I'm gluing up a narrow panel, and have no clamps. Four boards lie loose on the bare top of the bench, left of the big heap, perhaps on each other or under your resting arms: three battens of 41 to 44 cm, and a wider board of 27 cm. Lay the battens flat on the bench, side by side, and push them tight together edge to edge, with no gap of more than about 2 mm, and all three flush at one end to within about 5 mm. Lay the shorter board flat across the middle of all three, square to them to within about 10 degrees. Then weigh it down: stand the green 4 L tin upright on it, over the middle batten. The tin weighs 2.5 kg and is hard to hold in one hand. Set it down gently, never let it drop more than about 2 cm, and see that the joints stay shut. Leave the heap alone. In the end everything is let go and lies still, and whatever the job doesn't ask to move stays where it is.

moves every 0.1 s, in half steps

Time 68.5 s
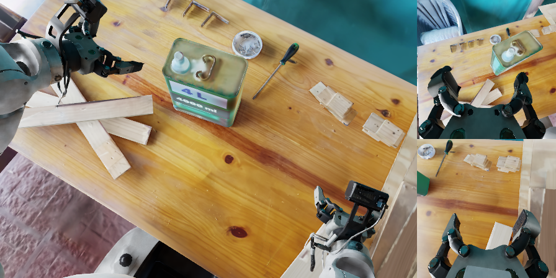C575 R579689268529559575593503463121e534681153 L460648342561554558568501427121e379659257

L484520496497506506462
L469538491493512516462
L454552490489512521473e445456493
L454552490490512522492e438446493
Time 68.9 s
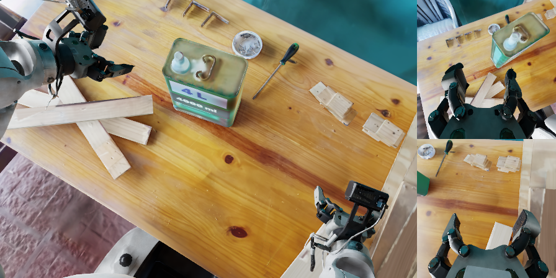C575 R579689268529559575593503463121e534681153 L455656340560563550562504421083e373655256

L450558490491514524500
L451556487490514522500
L451556487489512521500e457450495
L453554488490514522500e455440499
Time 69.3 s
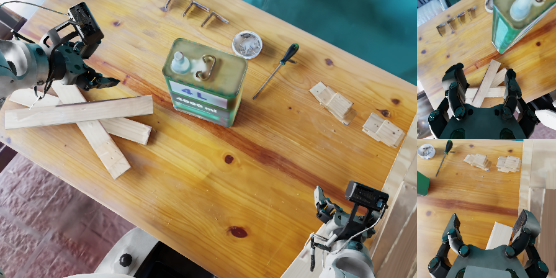C575 R579689268529559575593503463121e534681153 L446666337554574540552507415082e365646255

L449558488489514525500
L451556487490514522500
L454556485489514521500e474452504
L454556485489514521500e473442509
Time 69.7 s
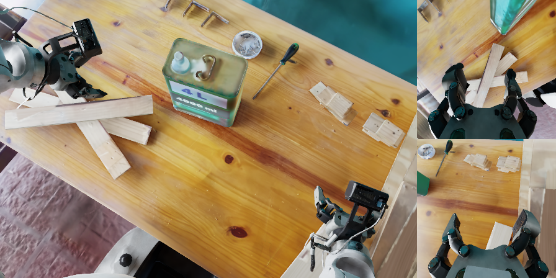C575 R579689268529559575593503463121e534681153 L437677335546584529541509409082e360638256

L450558486488514523500
L451558485488514523500
L454556485488514523500
L454556485490516522500e492454518
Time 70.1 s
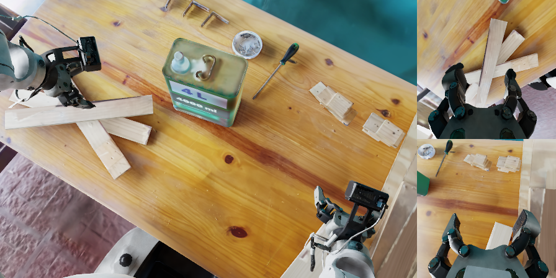C575 R579689268529559575593503463121e534681153 L428688332535592518530508405082e358630258

L452554486490516522500e493450520
L452554486490514522500
L469536491492508514500
L477528493494506510500
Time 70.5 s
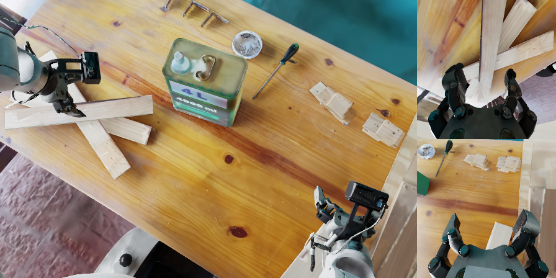C575 R579689268529559575593503463121e534681153 L420697329524596510521505402082e357623262

L476526495495508512500
L475528494495508512500e503472517
L482520497496506509500e502474515
L484518496495506508500
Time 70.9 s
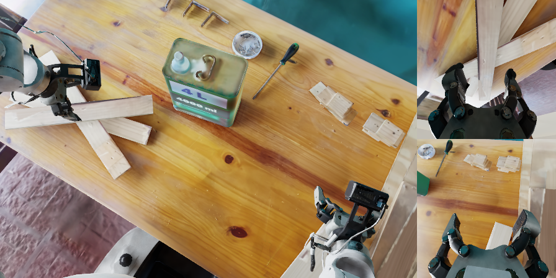C575 R579689268529559575593503463121e534681153 L416701328518598506516503401082e358620264

L486514496497504506500
L487512498499502505500
L489510497499502505500
L490510499498504504500
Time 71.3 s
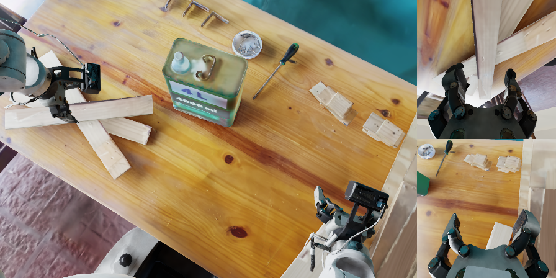C575 R579689268529559575593503463121e534681153 L413704328515599504513502401082e358620265

L492510498498504504500
L492510498e501492506
L496508498e501488506
L496502500
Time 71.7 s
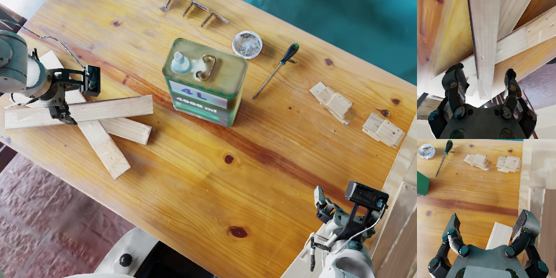C575 R579689268529559575593503463121e534681153 L412705327513599503512502401082e358619265

hold
hold
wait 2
L498516501
L499532503498502501500
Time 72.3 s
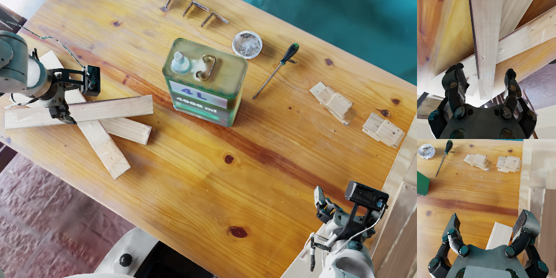C575 R579689268529559575593503463121e534681153 L412707328513599503512502401082e359620265

L502544499
L504542502
L503536501
L503530498e504510502
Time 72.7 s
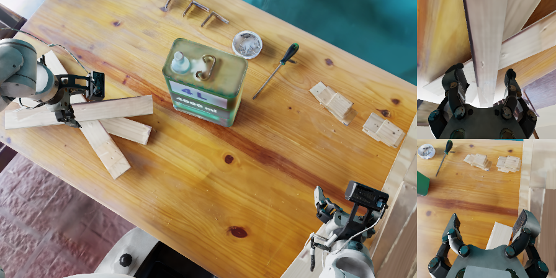C575 R579689268529559575593503463121e534681153 L412715328513599503511501401082e361628265

L503520498e502498503
L497512499
L498504501501500502460
L500502500500500500460
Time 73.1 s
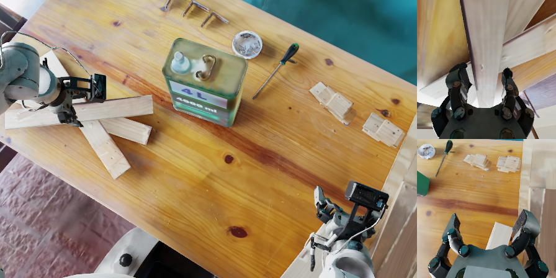C575 R579689268529559575593503463121e534681153 L412717328513599503511501401062e361627266

L502500499500500500465
L502500499500500500482
L508480490500504500482e492466507
L518458483500508500482e489446509
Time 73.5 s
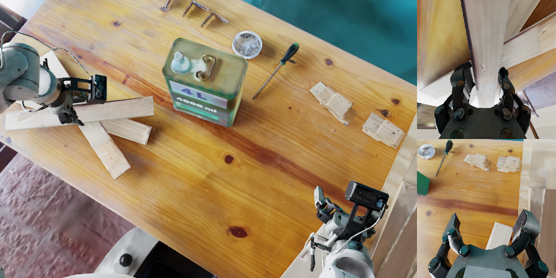C575 R579689268529559575593503463121e534681153 L413715326513599502510501401054e360625266

L531466470503516501490
L543486456503522501490
L552500446498526501490
L554500450498524501490
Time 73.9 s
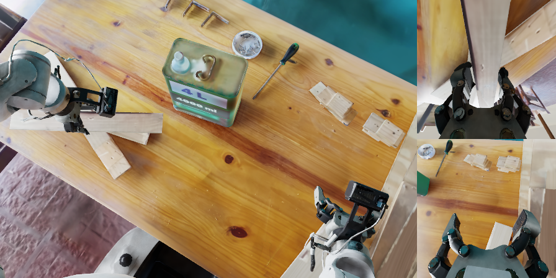C575 R579689268529559575593503463121e534681153 L421711318512599501496502400054e360622267

L561500454499514498490
L563498458501506497490
L567498460
L569498464
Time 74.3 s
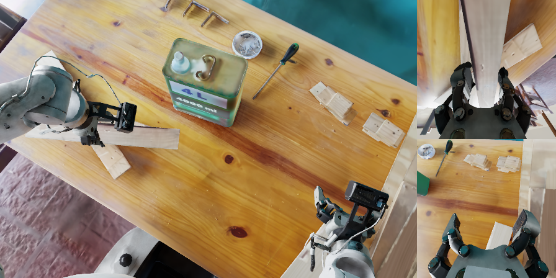C575 R579689268529559575593503463121e534681153 L433712310512599501492502400054e363629267

L571498467
L571498467e530532519
L571498467e532526523
L568498466500500500490
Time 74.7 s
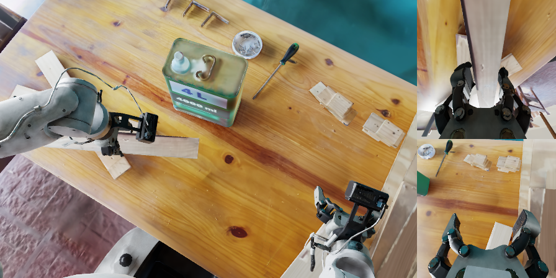C575 R579689268529559575593503463121e534681153 L446712304512599501492502400054e369636270

L570498465
L571498467e539526523
L571498470e542516528
L569496471501500497490
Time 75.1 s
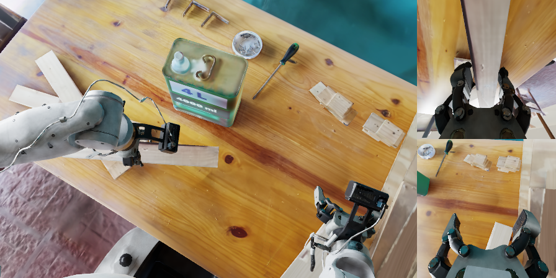C575 R579689268529559575593503463121e534681153 L459712297512599501493501400054e377643274

L572496472
L573498473
L573498478500498500490e561512532
L572498481e561498541
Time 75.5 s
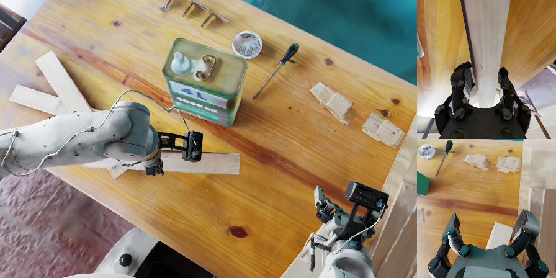C575 R579689268529559575593503463121e534681153 L472712292513599500495501400054e388648278

L573498487502498499490
L575498488
L573498489500496500490e569494531
L573498494500494500490e571490530
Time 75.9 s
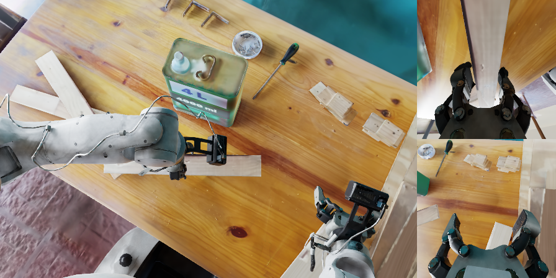C575 R579689268529559575593503463121e534681153 L487712290513599501498501400054e401648284

L575498497
L575498497502496499490
L575498497
L571498498500496500490e571478521
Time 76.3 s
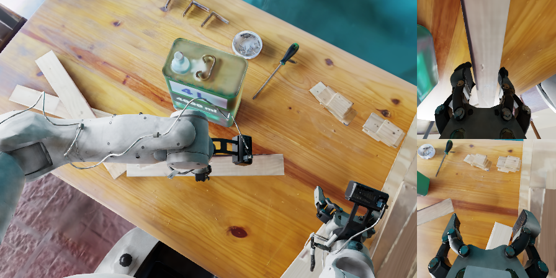C575 R579689268529559575593503463121e534681153 L501712289513599501501501400054e415649287

L544498500e545468525
L536500506503498501490
L539504503
L542502496500498500490
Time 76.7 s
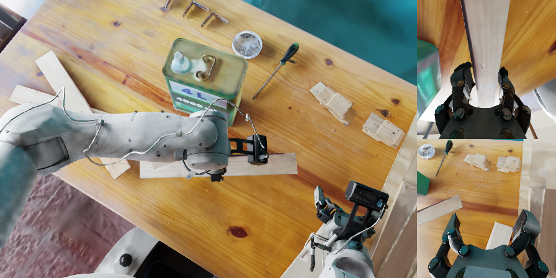C575 R579689268529559575593503463121e534681153 L509712289513599502503501400054e423645289

L532502500e531470514
L519508500e520464518
L510512508
L505514501
